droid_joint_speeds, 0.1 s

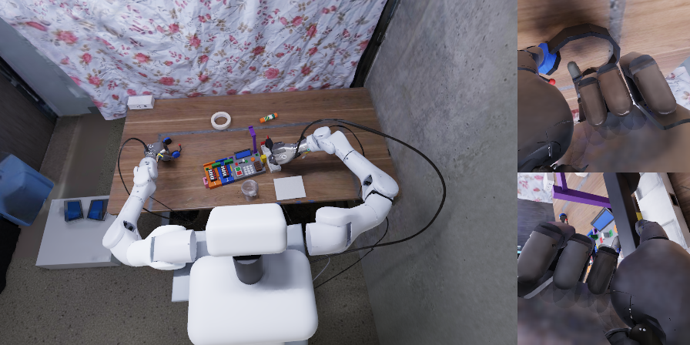R joints -13 -61 -56 -96 -123 32 -53, 535 -126 120, 65 32 -69, 31 -94 -14, 24, tips -45 -138 236, -44 -174 239, -20 -140 138, -1 -142 133, 16 -149 128. L joints 47 57 23 -87 26 16 -11, 612 424 42, 8 -12 -99, 81 59 0, 32, tips -86 141 213, -85 187 218, -43 152 124, -25 150 119, -8 162 112. Camera -192 -21 1305, 47 -1 -88, -6 -100 -1

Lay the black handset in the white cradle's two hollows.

[-0.01, 0.08, -0.08, 0.07, -0.26, -0.22, 0.09, 1.00, 0.000, 0.000, 0.000, 0.000, 0.000, 0.000, 0.000, 0.000, 0.000, 0.000, 0.000, 0.000, 0.000, 0.000, 0.000, 0.00, 0.00, 0.00, 0.00, 0.00, 0.00, 0.00, 0.67, 0.000, 0.000, 0.000, 0.000, 0.000, 0.000, 0.000, 0.000, 0.000, 0.000, 0.000, 0.000, 0.000, 0.000, 0.000]
